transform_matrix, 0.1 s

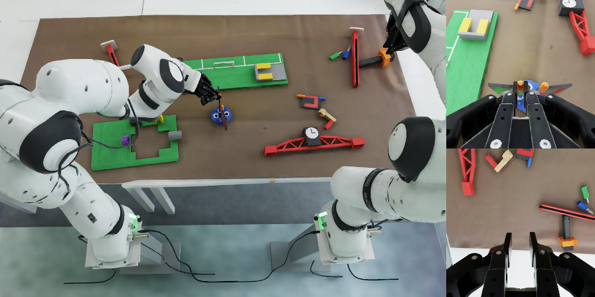R 443 -508 319, 0 0 -100, 100 7 0, 24. L 406 34 128, 11 -63 -77, -99 -17 0, 11. Camera -249 16 1089, 42 0 -91, -2 -100 -1
right matrix: -0.066 0.998 0.004 0.443 0.998 0.066 0.001 -0.508 0.001 0.004 -1.000 0.319; gripper: 0.024
left matrix: 0.129 -0.985 0.112 0.406 -0.755 -0.171 -0.633 0.034 0.643 -0.003 -0.766 0.128; gripper: 0.011

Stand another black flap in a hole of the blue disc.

right matrix: -0.064 0.998 0.004 0.443 0.998 0.064 -0.001 -0.508 -0.001 0.004 -1.000 0.319; gripper: 0.025
left matrix: 0.131 -0.985 0.111 0.409 -0.759 -0.171 -0.628 0.033 0.637 -0.002 -0.771 0.116; gripper: 0.000
